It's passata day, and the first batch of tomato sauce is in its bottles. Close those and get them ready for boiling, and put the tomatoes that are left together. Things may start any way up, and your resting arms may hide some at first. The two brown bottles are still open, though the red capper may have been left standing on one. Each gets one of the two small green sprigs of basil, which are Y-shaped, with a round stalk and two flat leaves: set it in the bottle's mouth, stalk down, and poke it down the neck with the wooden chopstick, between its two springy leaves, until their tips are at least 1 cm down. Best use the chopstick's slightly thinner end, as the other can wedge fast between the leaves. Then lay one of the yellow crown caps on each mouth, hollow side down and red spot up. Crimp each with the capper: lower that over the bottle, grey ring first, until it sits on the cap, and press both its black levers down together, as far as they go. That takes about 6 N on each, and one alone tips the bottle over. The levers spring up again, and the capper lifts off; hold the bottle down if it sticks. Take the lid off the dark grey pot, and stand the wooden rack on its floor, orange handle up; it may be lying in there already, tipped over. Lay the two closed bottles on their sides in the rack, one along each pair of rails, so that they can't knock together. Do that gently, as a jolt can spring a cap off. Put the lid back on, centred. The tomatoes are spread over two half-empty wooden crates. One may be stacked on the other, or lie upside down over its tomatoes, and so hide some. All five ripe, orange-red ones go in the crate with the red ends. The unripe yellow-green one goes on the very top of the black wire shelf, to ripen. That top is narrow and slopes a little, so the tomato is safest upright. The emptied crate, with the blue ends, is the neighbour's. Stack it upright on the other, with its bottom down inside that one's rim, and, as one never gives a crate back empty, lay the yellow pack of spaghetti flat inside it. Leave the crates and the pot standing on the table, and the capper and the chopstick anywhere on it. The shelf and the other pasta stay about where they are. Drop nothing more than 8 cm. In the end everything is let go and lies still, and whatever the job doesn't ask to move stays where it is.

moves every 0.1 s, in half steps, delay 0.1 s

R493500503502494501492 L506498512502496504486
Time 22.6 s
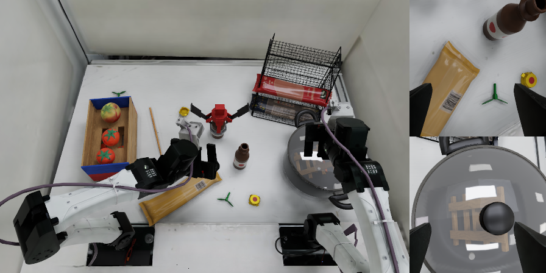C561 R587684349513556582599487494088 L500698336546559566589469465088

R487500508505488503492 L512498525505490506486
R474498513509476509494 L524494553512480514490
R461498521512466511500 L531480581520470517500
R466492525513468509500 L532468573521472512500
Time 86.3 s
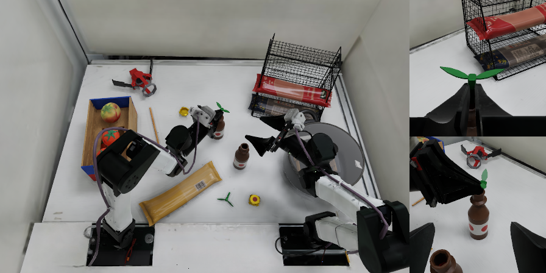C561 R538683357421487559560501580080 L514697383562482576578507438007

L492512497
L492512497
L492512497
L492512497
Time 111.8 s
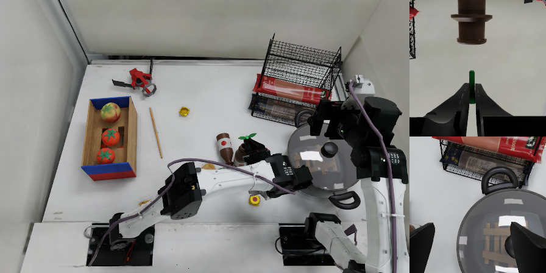C561 R581661355490544589599511506080 L533690350480554582403501476007

L501514496
L503502495
L503496495502500494494
L502492497
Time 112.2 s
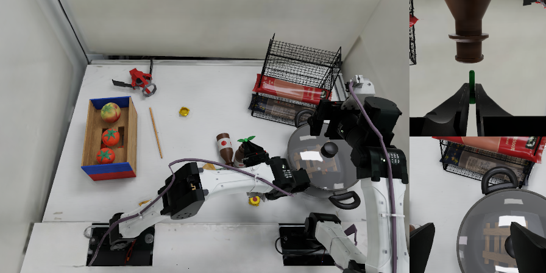C561 R581661355490544589599511506080 L533694350480554582403499476007

L501490496
L501490496
L501490496
L501490496
L501490496
L501490496
L501490496
L501492496
L501492496
L501492496
L501492496
L501492496
L501492496
L501492496
L501492496
L501492496
L501492496
L500492497
L498494499
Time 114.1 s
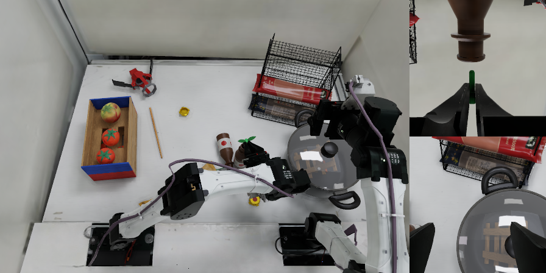C561 R581661355490544589599511506080 L533693350480554582403500476007

L499494502
L500496500
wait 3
L499500502
L499502502
L497508505
L494512508499498502494
L496518509
L496522509
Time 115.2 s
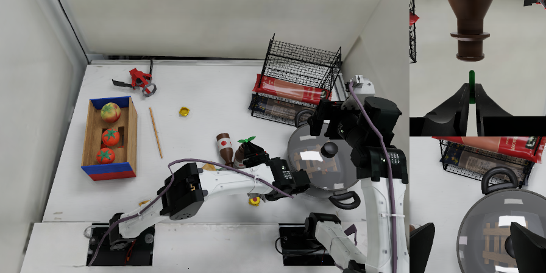C561 R581661355490544589599511506080 L533693350481554582403501476007

L497522508499496502494
L497526508
L499526509
L499528509499496504494
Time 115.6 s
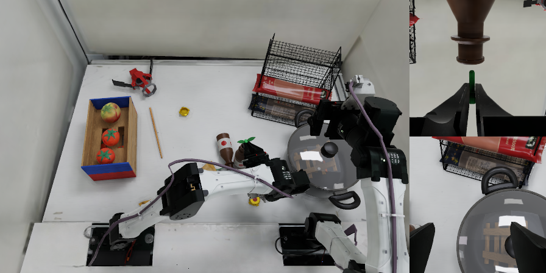C561 R581661355490544589599511506080 L533694350481554582403502476007

L499530509499498504494
L499530509498498506494
L499530509498498506494
L499530509498498506494
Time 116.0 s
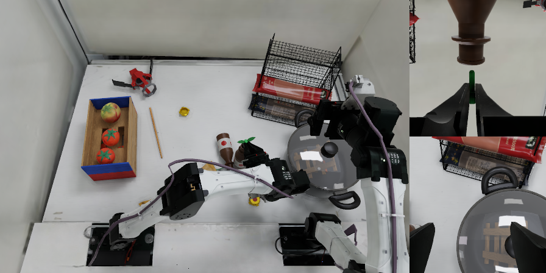C561 R581661355490544589599511506080 L533694350481554582403502476007

L500530507498498506494
L500530507498498506494
L500530507498498506494
L500530507498498506494
L500530507498498506494
L500528507498498506494
L498526506498498506494
L498516506
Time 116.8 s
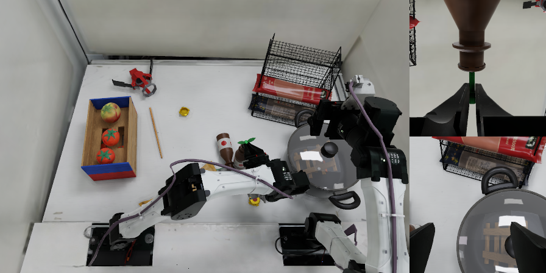C561 R581661355490544589599511506080 L533696350480554582403501476007

L498508503
L498506503
L498504503
L498506503
L498506503
L498506503
L498506503
L498506503
L498506503
L498504503
L499504502
